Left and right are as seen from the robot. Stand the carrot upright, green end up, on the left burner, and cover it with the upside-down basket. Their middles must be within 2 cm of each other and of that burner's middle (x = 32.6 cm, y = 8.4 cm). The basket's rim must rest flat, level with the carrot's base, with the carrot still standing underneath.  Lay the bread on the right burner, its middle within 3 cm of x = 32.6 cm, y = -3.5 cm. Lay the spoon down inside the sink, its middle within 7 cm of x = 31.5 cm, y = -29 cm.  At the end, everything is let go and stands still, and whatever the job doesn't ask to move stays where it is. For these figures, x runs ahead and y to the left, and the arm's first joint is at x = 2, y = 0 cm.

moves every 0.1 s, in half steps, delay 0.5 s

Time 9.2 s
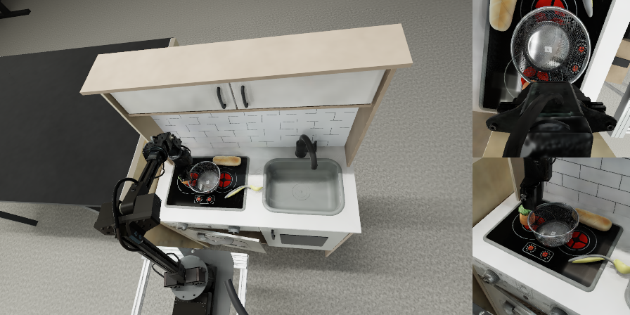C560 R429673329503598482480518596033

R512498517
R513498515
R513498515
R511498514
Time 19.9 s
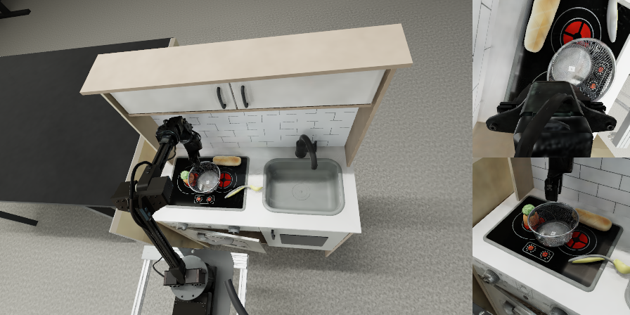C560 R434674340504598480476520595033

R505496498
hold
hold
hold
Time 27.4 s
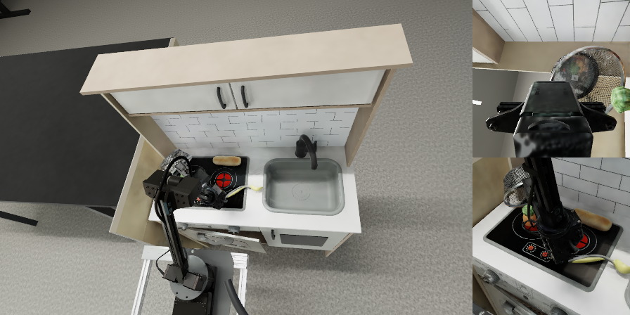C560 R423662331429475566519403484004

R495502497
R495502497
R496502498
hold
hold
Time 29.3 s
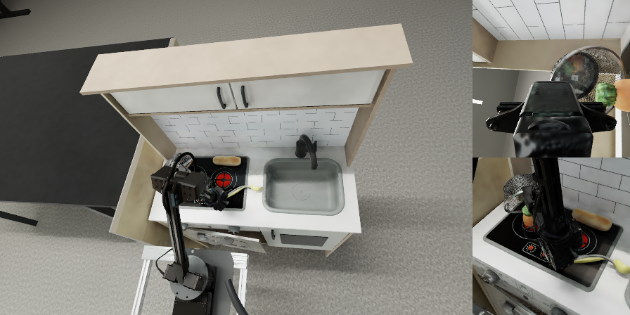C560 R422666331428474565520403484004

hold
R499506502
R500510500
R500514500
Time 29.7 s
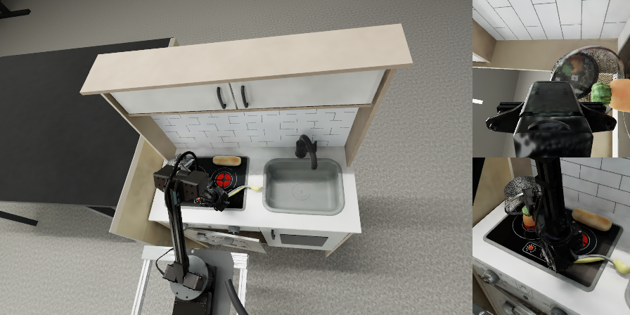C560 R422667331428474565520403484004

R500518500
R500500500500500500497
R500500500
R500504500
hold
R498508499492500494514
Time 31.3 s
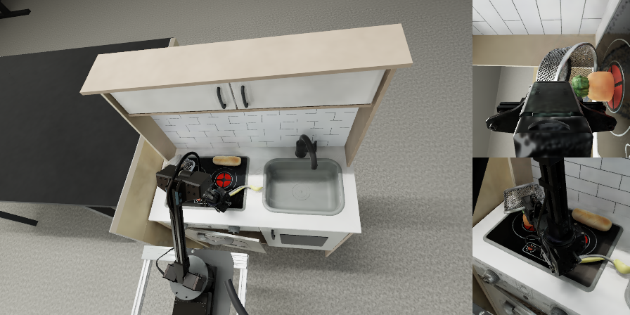C560 R423674328424492564505400495024

R519512489485504484500
R515510492485504484500
R514512493484504483500
R513508491486502482500
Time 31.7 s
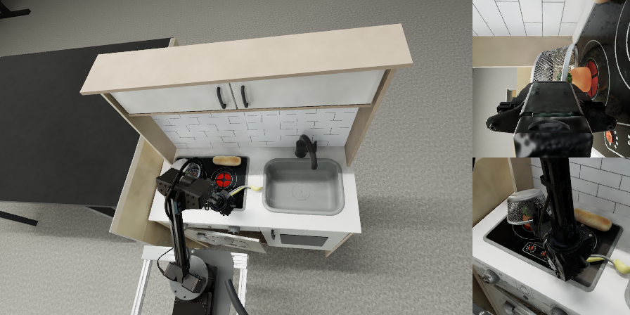C560 R427678326424510564492400506039

R512504494492504489500
R511508496486506487500
R509514495479504479500
R506506496488502483500
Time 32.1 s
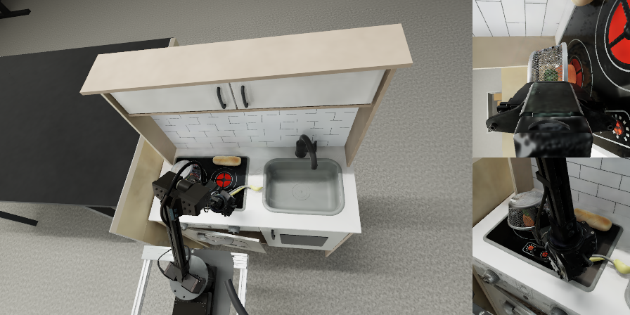C560 R429681324426525562481403516042

R504498497496502494500
R500500496
hold
hold
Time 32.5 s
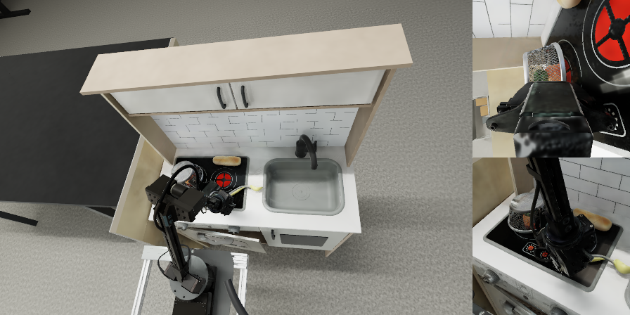C560 R431683323431539561470408526042

hold
hold
hold
hold
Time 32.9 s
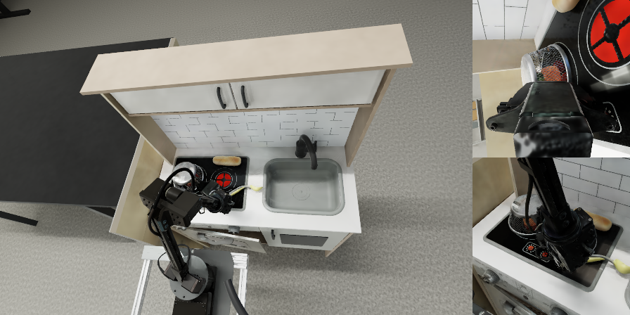C560 R432683323432541560468409526042

hold
R513486491494502495500
R526470482489506490500
R534466485484510483500
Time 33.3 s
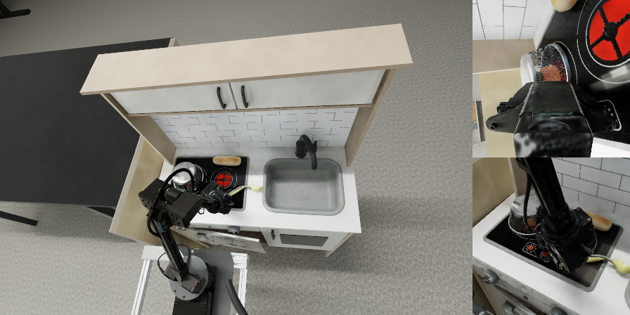C560 R432683323432542560468409528042

R542474491476516480500
R544478497475514477500
R551480500478514476500
R556482503478514476500
R561484507476514475500
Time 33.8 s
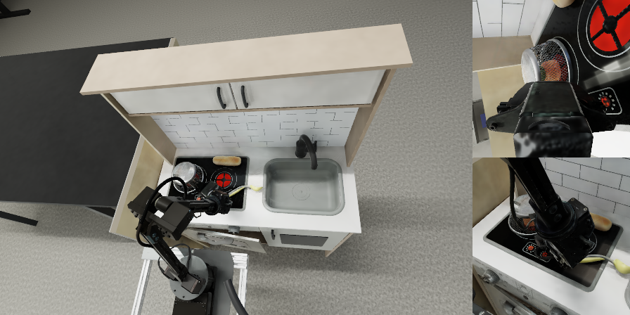C560 R434679319436553556464415538042

R561486511478516476495
R560490509477514478495
R560494509475514477495
R557496510475514477500
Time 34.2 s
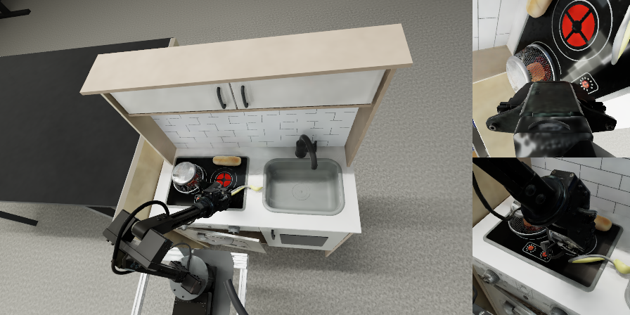C560 R442677316449573546457433560042

R553502510475514477500
R544508510476512482500
R525510508485506490500
R514512507485504490500
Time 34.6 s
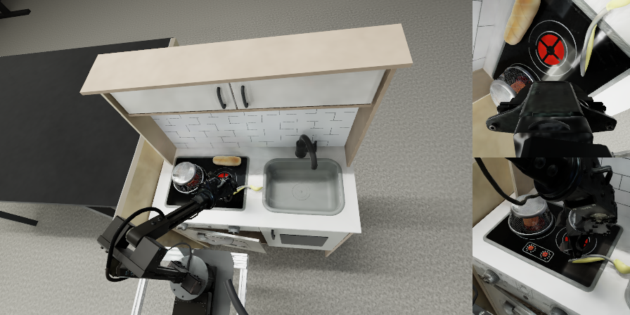C560 R453676316467589533454455576038

R516514503481508489500
R515514505483506490500
R509510504489502495500
R506512505489502495500
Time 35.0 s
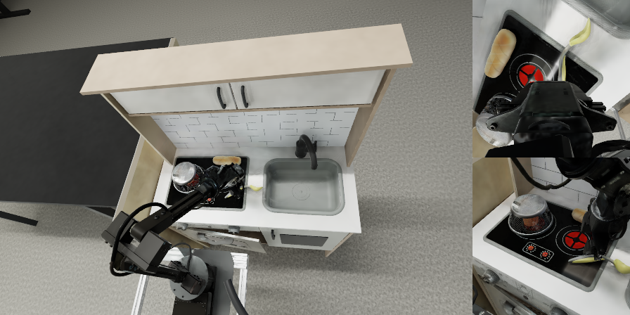C560 R462676317483596521456473586037

R505514503486506491500
R504516502484504492500
R504518500484504492500
R504512502488504497500
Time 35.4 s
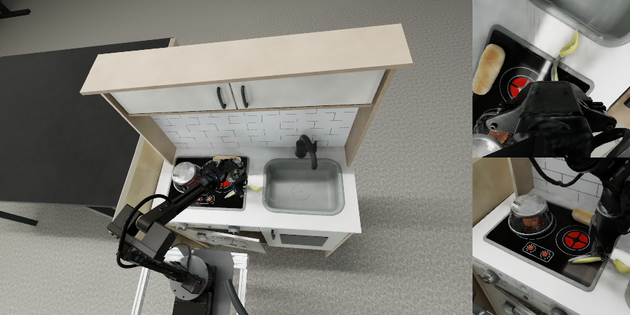C560 R466678318492599512459486590037

R497508501493500501500
R500504500
hold
hold
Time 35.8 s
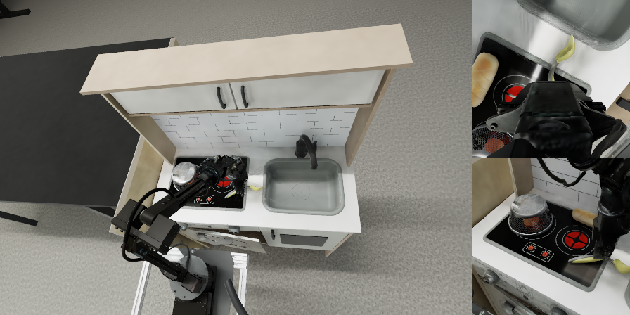C560 R467681318500600504463497593037

hold
hold
hold
hold
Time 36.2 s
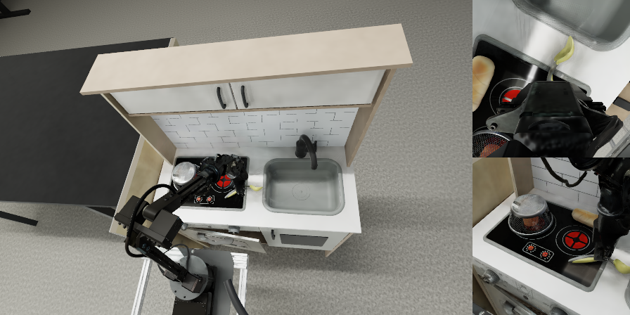C560 R467681319501600502463498593037

hold
R500524500
R498544499
R499536497
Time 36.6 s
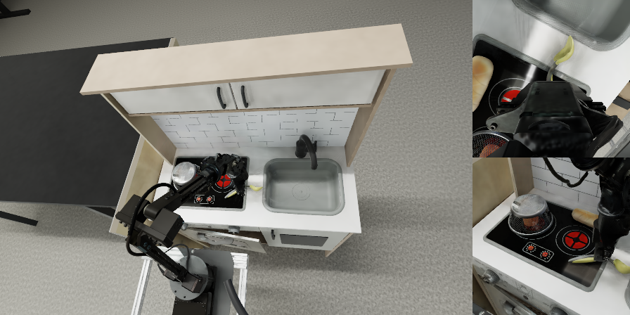C560 R467682318500600501463499593037

R500526500
R499526502
R498518499503502499463
R496508498502500501463
R498504499502500501478
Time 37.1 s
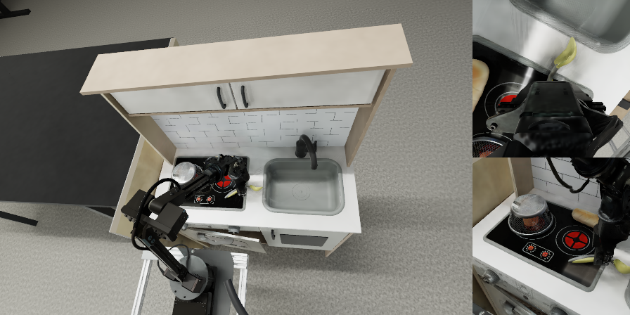C560 R467686319500600499463501593037

R498502499500500500490
R498502499500500500490
R497502501502500501490
R509472500502496501490
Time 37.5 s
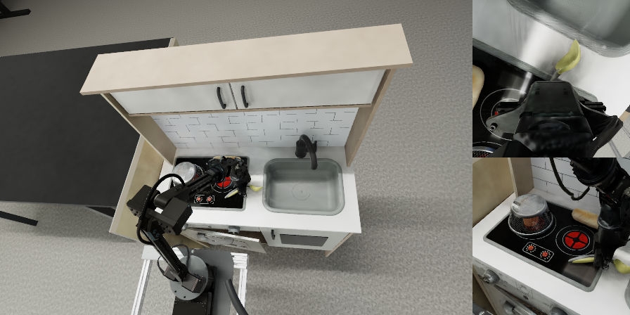C560 R468689319500600500463500593011

R518442500500490500490
R515454501501494498490
R512478503
R508490502
R507492499
R506492501
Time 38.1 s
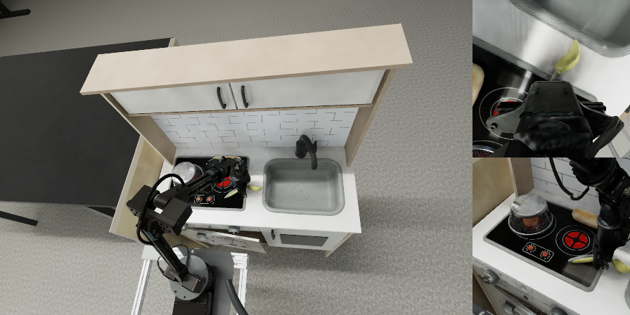C560 R467687318498600497459502591010

R506492501
R504494500
R503496499
hold
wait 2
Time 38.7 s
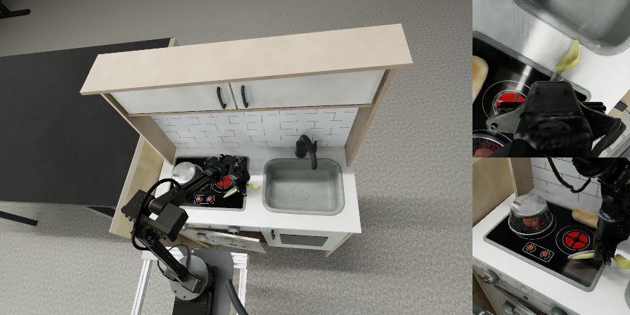C560 R468685318499600499459501591010

R529488500500494500490
R557478501500488500490
R565478502502490501490
R564494500500490500490
R569506500500490500490
R565512498496492503490
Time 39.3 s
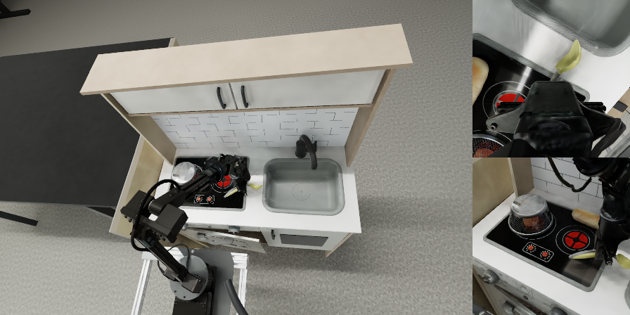C560 R469683318499600499456501590010

R563524497496492503490
R560538500499490502490
R556540498499490502490
R549552499499494502490
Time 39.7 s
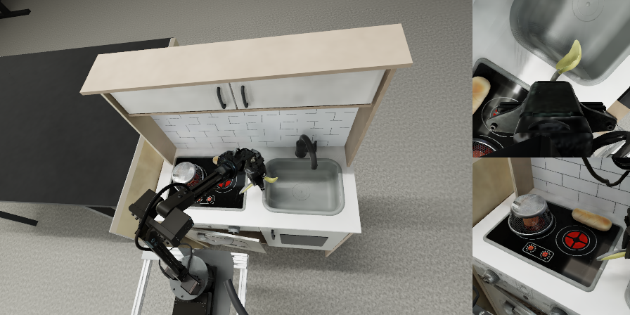C560 R484679319501600502448499586010

R542562500499496502490
R537566502499496502490
R523562502
R513556502
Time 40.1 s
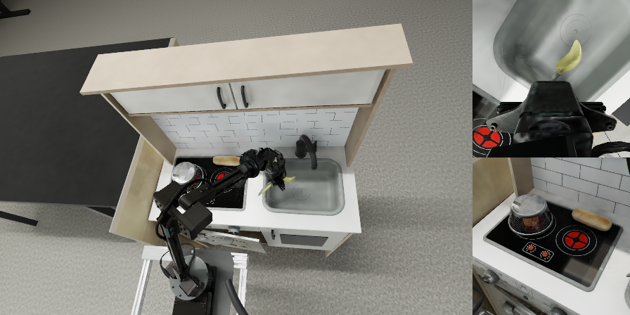C560 R497683319500600500442500582010

R505546503
R505540503
R504534502
R503528499
